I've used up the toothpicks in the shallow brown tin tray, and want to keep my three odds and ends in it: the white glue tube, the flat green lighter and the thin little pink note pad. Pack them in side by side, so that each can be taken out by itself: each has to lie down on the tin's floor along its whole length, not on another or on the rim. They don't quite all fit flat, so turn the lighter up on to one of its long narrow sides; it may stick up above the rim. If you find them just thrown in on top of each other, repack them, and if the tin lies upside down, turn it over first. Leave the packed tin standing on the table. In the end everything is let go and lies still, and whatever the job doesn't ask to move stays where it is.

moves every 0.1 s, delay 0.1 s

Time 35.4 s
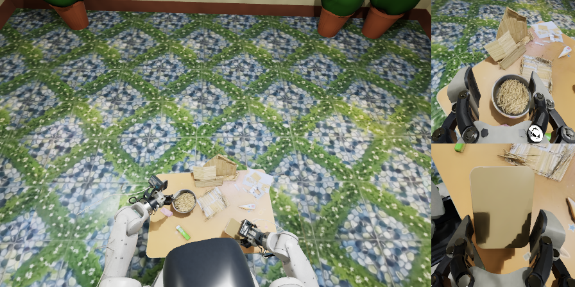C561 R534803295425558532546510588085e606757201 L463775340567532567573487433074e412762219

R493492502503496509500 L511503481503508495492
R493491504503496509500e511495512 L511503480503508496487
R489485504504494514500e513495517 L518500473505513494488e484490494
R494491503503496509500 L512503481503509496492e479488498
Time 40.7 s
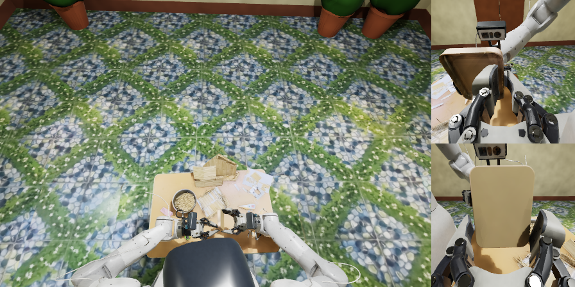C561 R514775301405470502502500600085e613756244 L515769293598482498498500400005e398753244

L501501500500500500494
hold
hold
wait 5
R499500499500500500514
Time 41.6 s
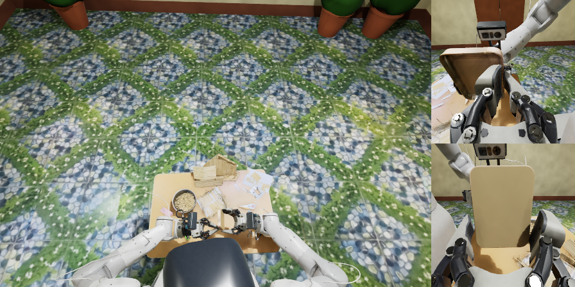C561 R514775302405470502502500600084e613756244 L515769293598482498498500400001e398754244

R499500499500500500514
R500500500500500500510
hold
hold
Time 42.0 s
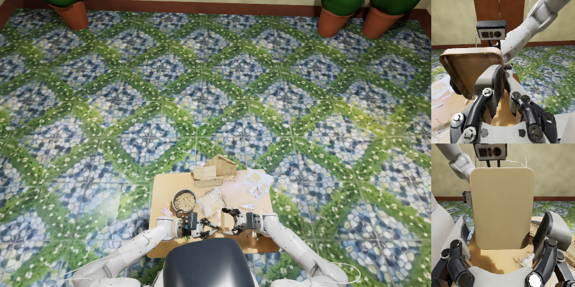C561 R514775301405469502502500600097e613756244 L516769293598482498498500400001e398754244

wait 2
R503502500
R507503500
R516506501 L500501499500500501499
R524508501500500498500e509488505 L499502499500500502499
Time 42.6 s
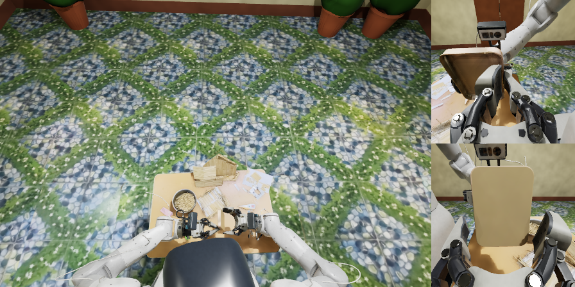C561 R517776301405469502502500600097e615754244 L516769293598483498498500400001e398753244

R526510506500500493495e513482507 L499506499500500507499
R525510510501499490495 L499510499500500512499e488489504
R521509514502499486488 L498511497500500516499e485486505
R519509516502499482491 L498513496500501518499
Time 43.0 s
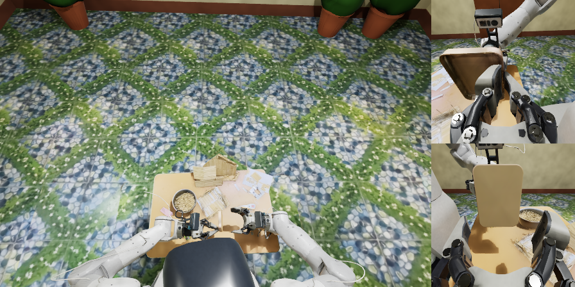C561 R526781304402483501501500600090e619748245 L515774292600499498498500400001e395751244

R518506518503499482486 L498514495500501518499
R518505518503499482491e512476510 L498514496501500519499
R518505518503499482486e511475510 L498513496501501519499
R518506517503499481491 L498512495501501518499
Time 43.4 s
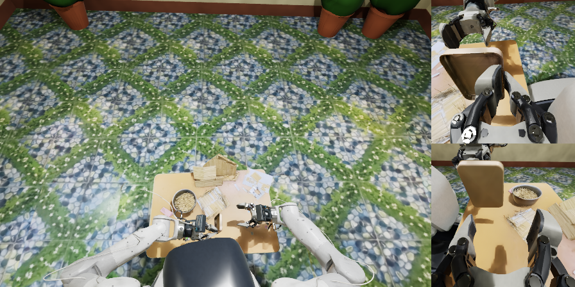C561 R534784311400510499499498600074e623740248 L514782290596528497497500400001e391747246

R517506517502499481486 L498513496501501518499
R517506517502499482490 L499514495500501519499
R518506518503499482486 L499513496500500519499
R518507517503498481491 L500512495500501518499
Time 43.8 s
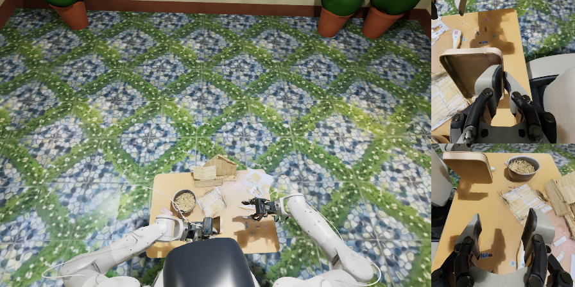C561 R540788316405532499498498600060e625733251 L512788289586551498497500400001e391746249

R518506517502498481486 L500512495500501518499
R519506518502499481490 L501512496501501518499
R519506518503499481494 L501513496501501518499
R518506517503498481500 L501513495500501518499
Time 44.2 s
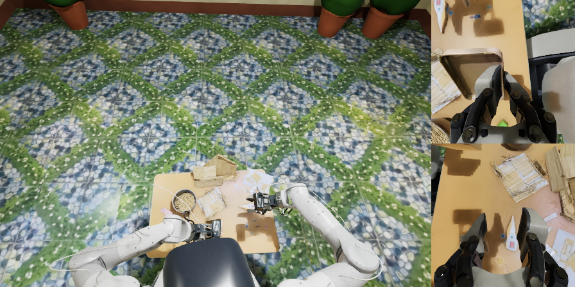C561 R549792324420560498495497600045e626721259 L511796288566575499497501400001e397748256

R514505515502498484500 L500513495500501518499
R512504513502499487500 L500514496500501518499
R507502507501500493500 L500515496500501519499
R502499503 L500515495500501519499
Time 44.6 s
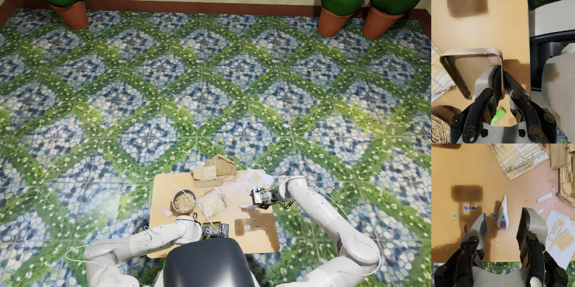C561 R554794328431573498493497600045e625715263 L509802286546589499497501400001e406751263

Re498490505 L500515495499501519499
Re498489505 L499515496499501519499e531493532
L500515496500501518499e530482541
L497516499501502519499
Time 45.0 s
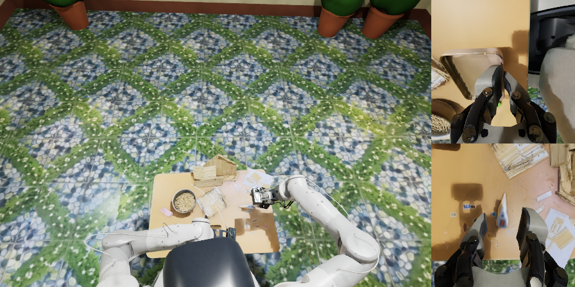C561 R554794328432573498493497600045e624713265 L509809284517599498497499400001e420750274

L497516499501502515499
L497514502502501509499e518483522
Re497487505 L497512500500501506499e511486516
Re497486506 L498508502500501504499
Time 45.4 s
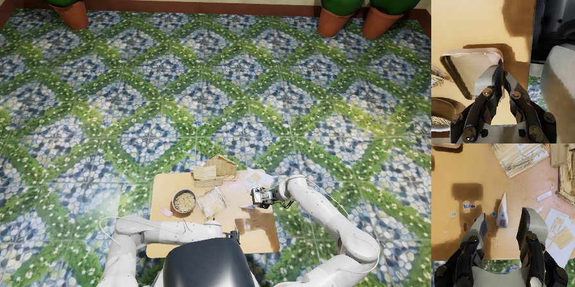C561 R554794328431573498494497600045e624712265 L508815283502600499495499400002e428744284

L500507502
L500507500e505488510
L500507500e505484513
Re496488505 L498506503
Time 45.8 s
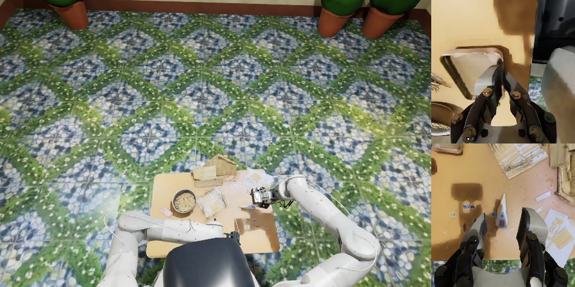C561 R554794328432573498493497600045e624710266 L508818283501600498495499400002e430741287

Re496486507 L498505501
L500502500e504491507
Le504491507
L499499502
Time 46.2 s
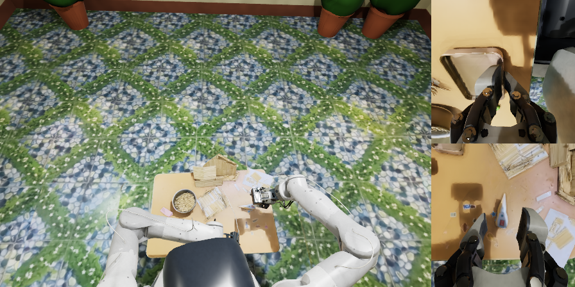C561 R554794328432573498493497600045e623707267 L508819283501600499495499400002e431738289

hold
hold
hold
hold
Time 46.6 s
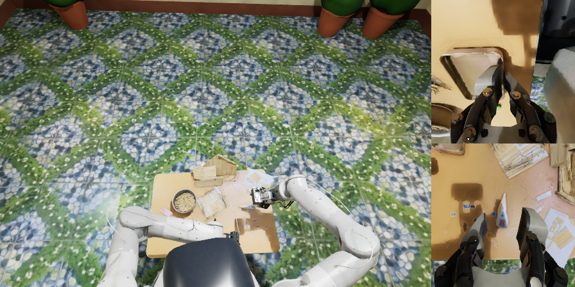C561 R554794328432573498493497600045e623706267 L508819283501600499495499400002e431737290

hold
hold
L500501500
L500503500
L500504500e506488508
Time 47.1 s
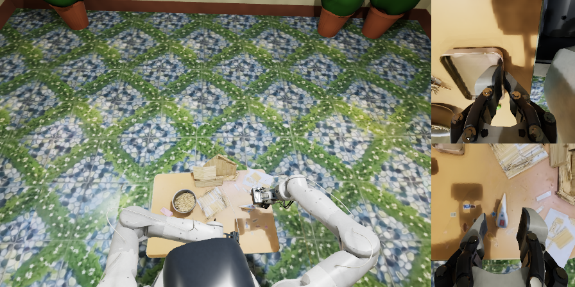C561 R554794328432573498493497600045e623706267 L508819283500600499495499400002e432736291

L501505500e508485510
L499504504
L499504502
L500500500
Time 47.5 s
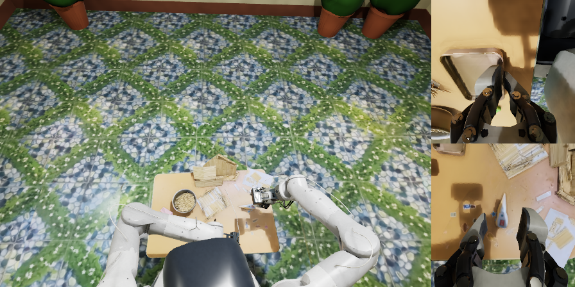C561 R554794328432573498493497600045e623706267 L508820283501600499495499400002e433733292

hold
hold
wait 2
L500501500500500500514
L500501500500500500512
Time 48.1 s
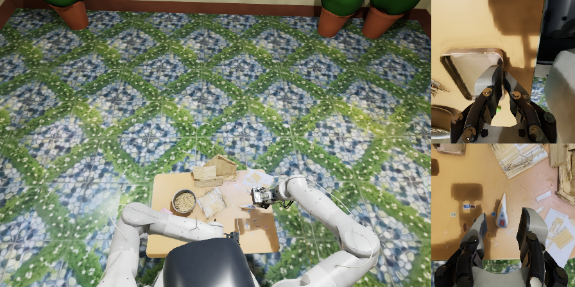C561 R554794328432573498493497600045e623706267 L508820283500600499495499400002e433733292

L500500500500500500509
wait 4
L500499500
L500493500
L500488500e502482510
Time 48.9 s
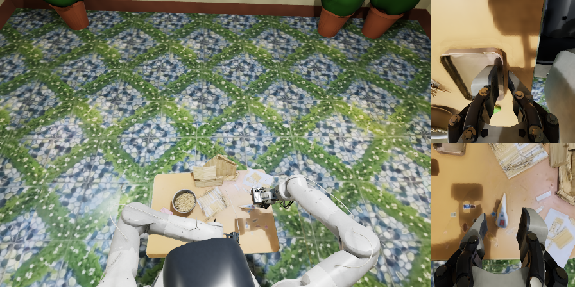C561 R554794328432573498493497600045e623706267 L508820283500600499495499400012e433732293

L492482505500502500500e495473512
L483478511501504500500
L474481514501504500507
L470484515500505500507
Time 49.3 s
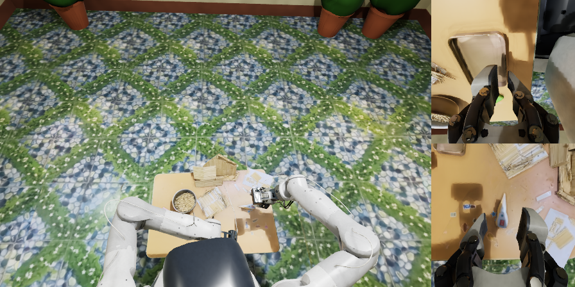C561 R554794328432573498493497600045e623706267 L502812286501600499491499400014e428723296

L470486515500505500505e474471502
L469488515501505500506e475470501
L466489517501506501505
L465491517500506501500
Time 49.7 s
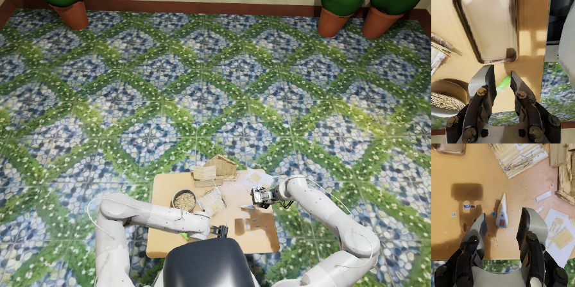C561 R554794328432573498493497600045e623706267 L490807292500600498482498402022e418714296

L480494512
L479497511501503500506
L473497513500505499506
L465497518501505500500
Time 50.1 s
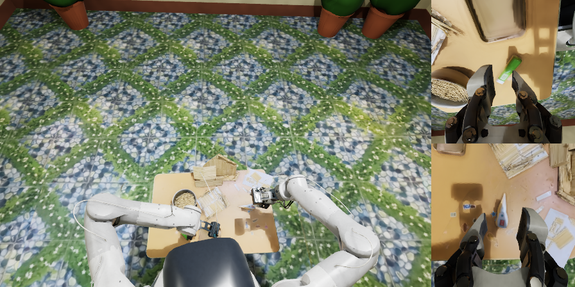C561 R554794328432573498493497600045e623706267 L481806297501600498476499403027e410709294

L478498512
L479500511500503501512
L473501515500505500512
L465502521501505500507
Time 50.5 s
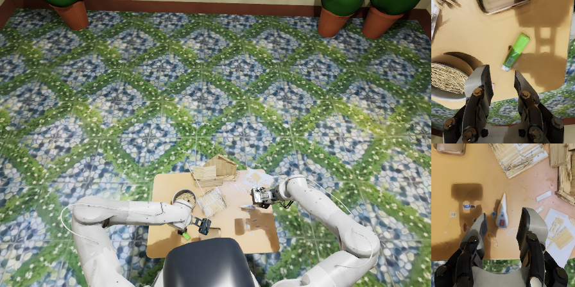C561 R554794328432573498493497600045e623706267 L471805303501600499469499405038e403706290

L478502512
L479504512500502501500
L474506516500505500500
L465507521500504501500
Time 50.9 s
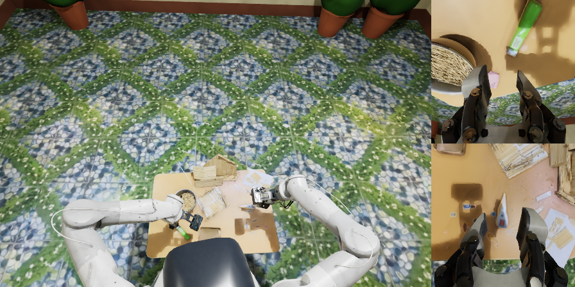C561 R554794328432573498493497600045e623706267 L463807308501600499463499407039e398704287

L478504512
L480507512500502501500
L478509514500505500500
L474511514500503500500
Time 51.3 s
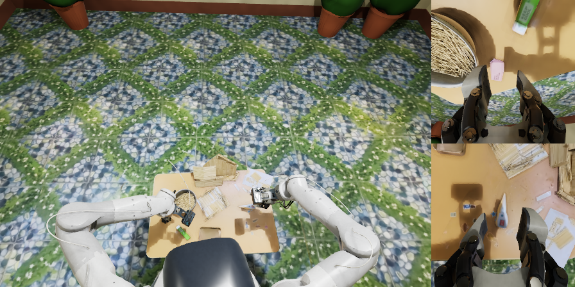C561 R554794328432573498493497600045e623706267 L454809314500600499458499409039e395704284

L479509510500502500500
L487506505
L490505504500501501500
L490506504e503493503
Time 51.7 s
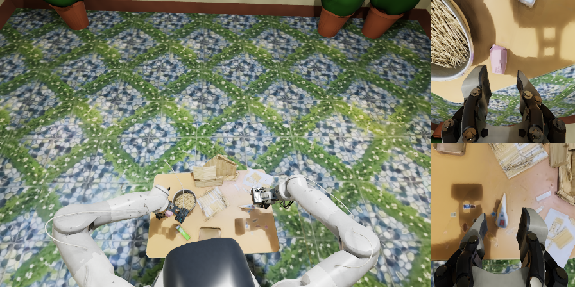C561 R554794328432573498493497600045e623706267 L448812319500600500455500411039e393704283

L489506504499501500500e503491504
L490503505
L492503505500502501500
L493503504
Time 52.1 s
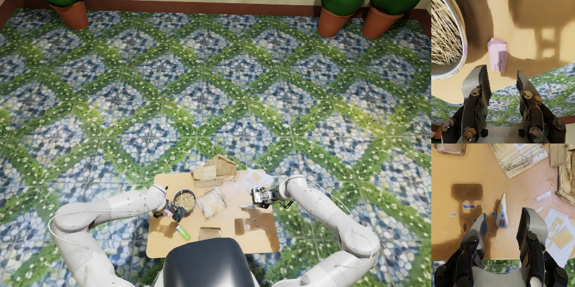C561 R554794328432573498493497600045e623706267 L445814320500600499454499411039e394702284

L493503504
L493504503500501500500e505491505
L495503501e505491505
L496500501
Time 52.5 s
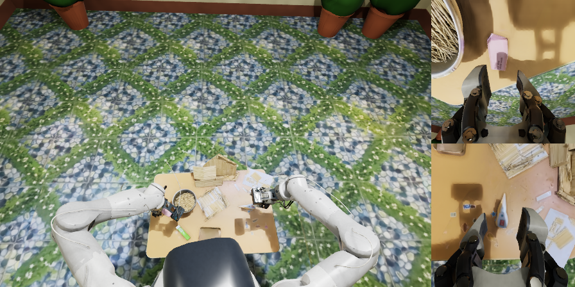C561 R554794328432573498493497600045e623706267 L443815322501600499452499412039e394701284

hold
hold
hold
L501503501
L502505502
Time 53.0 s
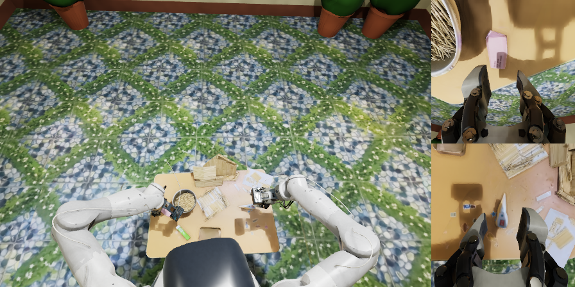C561 R554794328432573498493497600045e623706267 L442815322500600499452499412039e395701285

L502505501
L502505500
L503506500e509496508
L503506500e510494508
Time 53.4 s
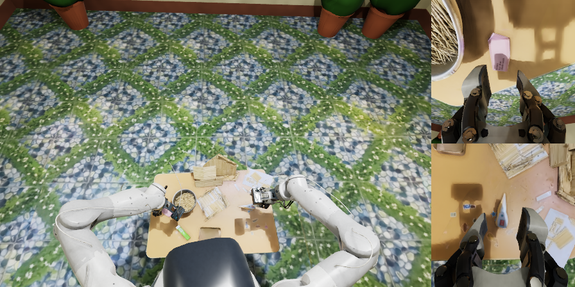C561 R554794328432573498493497600045e623706267 L444817322501600499452500412039e397701286

L501505501
L501506501
L502506500
L501507499
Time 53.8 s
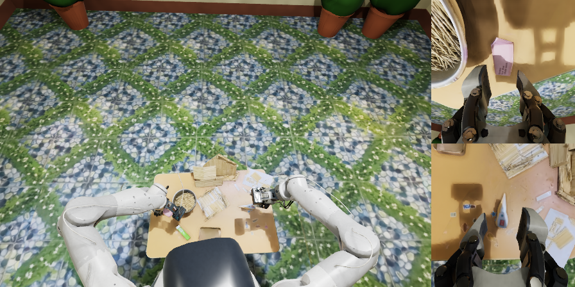C561 R554794328432573498493497600045e623706267 L444819323500600500452500413039e400700288

L500507499
L500507499e506498505
L500506499e506497505
L499503500
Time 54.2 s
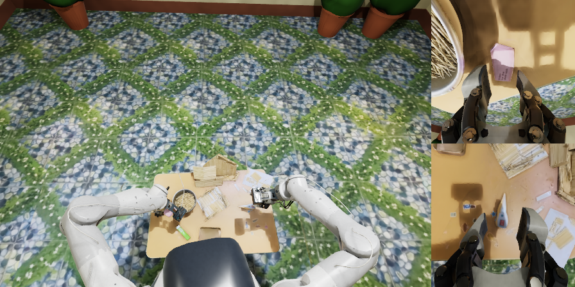C561 R554794328432573498493497600045e623706267 L445822323500600499451499413039e401701289

L499503500
L500504500
L500505499
L500500500
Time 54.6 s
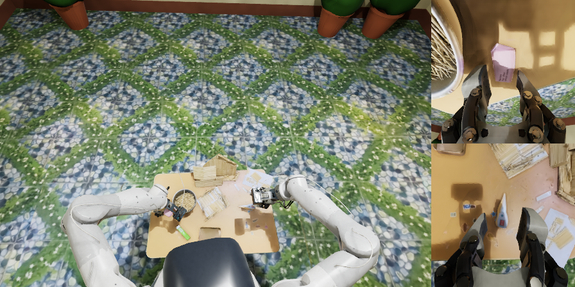C561 R554794328432573498493497600045e623706267 L445822323500600499452500412040e402701290

hold
L500499500
hold
L500500500500500500494
L500500499500500500494
L500500499500500500488
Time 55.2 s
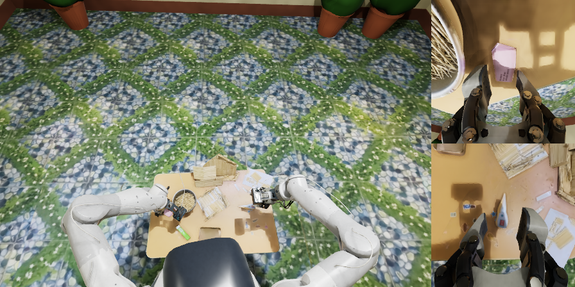C561 R554794328432573498493497600045e623706267 L445822323500600499452499413035e402701290

L500500500500500500488
L499500500500500500488
L499500500500500500488
L500500500500500500494
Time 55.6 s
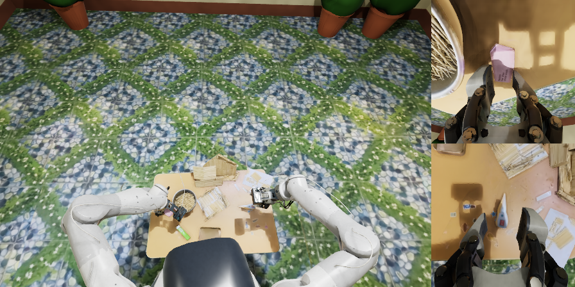C561 R554794328432573498493497600045e623706267 L445822323500600499451499413026e402701290

L500500500500500500494
L500500500500500500494
L500500500500500500504
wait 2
L499495499
L499489498
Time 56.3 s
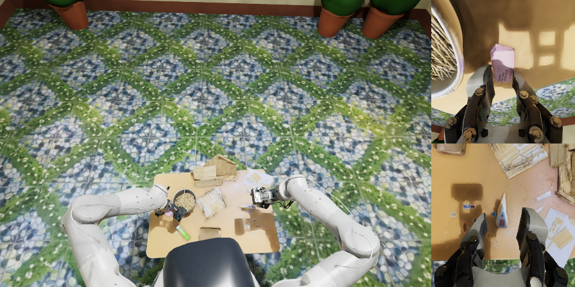C561 R554794328432573498493497600045e623706267 L445821323500600499451499413026e401700290

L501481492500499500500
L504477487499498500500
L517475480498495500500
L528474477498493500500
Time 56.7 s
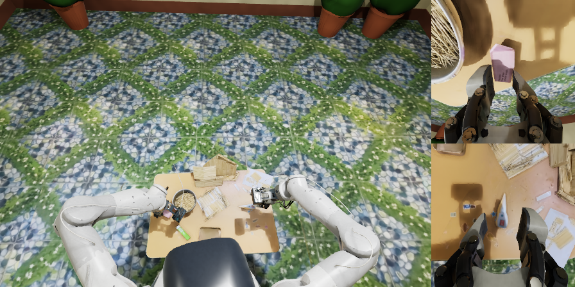C561 R554794328432573498493497600045e623706267 L446813318499600498456498410026e399696288

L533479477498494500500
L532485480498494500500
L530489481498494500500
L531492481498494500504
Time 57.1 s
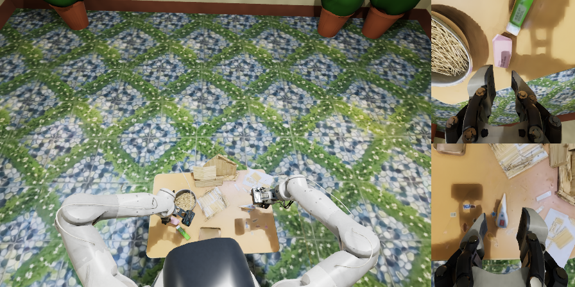C561 R554794328432573498493497600045e623706267 L458807309499600495466495406021e402693290

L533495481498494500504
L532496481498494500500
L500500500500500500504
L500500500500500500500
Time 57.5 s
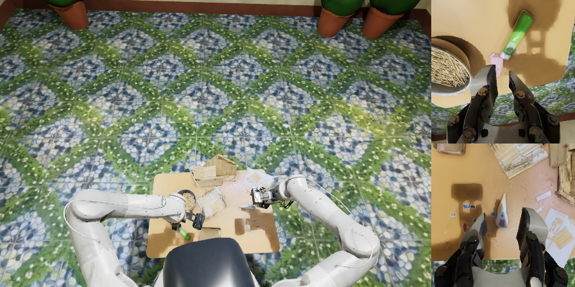C561 R554794328432573498493497600045e623706267 L467805304499600493472493404015e407693293

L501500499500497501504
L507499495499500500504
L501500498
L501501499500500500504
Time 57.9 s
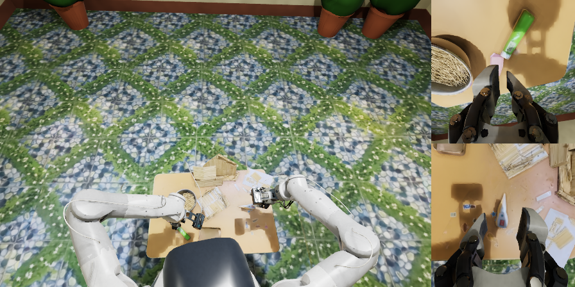C561 R554794328432573498493497600045e623706267 L467805304499600493474493404007e407693293

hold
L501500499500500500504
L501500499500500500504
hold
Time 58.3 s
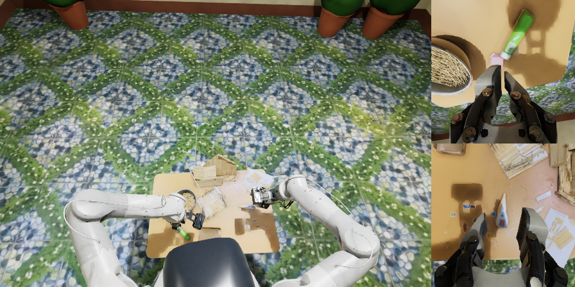C561 R554794328432573498493497600045e623706267 L467805304499600493474493404000e407693293

L500500499500500500504
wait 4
L494504502501502500518
L489507503501504500518
L483512503501505500531
